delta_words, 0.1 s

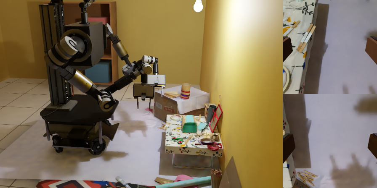R 17 727 1730, 0 100 0, -100 0 9, 74. L 112 706 1900, 0 77 -64, -100 0 0, 74. Base. Camera 914, 0 34 94, 100 0 0

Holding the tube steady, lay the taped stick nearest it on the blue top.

R right 0 tipaway 0 L right 0 tipaway 0 B510500500
